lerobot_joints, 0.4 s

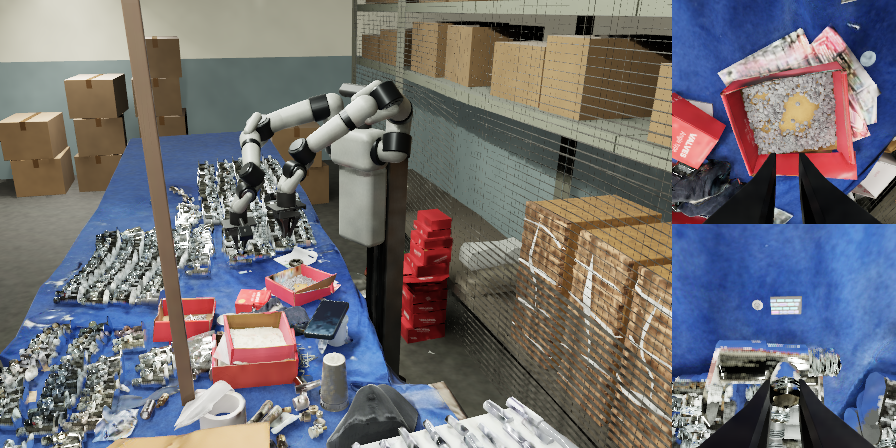R joints -73 25 -78 -90 30 71 -44, 485 -91 79, -3 -7 -100, 94 -33 -1, 17. L joints -113 32 -111 -96 45 25 -50, 444 111 176, 1 0 -100, -99 16 -1, 14. Torso joints 708. Base. Camera 1420 1449 808, -62 -71 -34, -75 66 0
{"right_j1.pos": -73.3, "right_j2.pos": 25.4, "right_j3.pos": -78.2, "right_j4.pos": -89.5, "right_j5.pos": 29.7, "right_j6.pos": 70.9, "right_j7.pos": -44.4, "right_grip.pos": 18, "left_j1.pos": -113.4, "left_j2.pos": 31.7, "left_j3.pos": -110.9, "left_j4.pos": -95.6, "left_j5.pos": 44.9, "left_j6.pos": 24.6, "left_j7.pos": -50.5, "left_grip.pos": 15, "t1.pos": 708.3, "forward.pos": 0.0, "left.pos": 0.0, "turn_left.pos": 0.0}

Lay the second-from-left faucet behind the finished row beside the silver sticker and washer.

{"right_j1.pos": -70.8, "right_j2.pos": 24.8, "right_j3.pos": -78.2, "right_j4.pos": -88.7, "right_j5.pos": 29.7, "right_j6.pos": 70.6, "right_j7.pos": -42.5, "right_grip.pos": 2, "left_j1.pos": -113.4, "left_j2.pos": 31.7, "left_j3.pos": -110.9, "left_j4.pos": -95.6, "left_j5.pos": 44.9, "left_j6.pos": 24.6, "left_j7.pos": -50.5, "left_grip.pos": 16, "t1.pos": 708.3, "forward.pos": 0.0, "left.pos": 0.0, "turn_left.pos": 0.0}
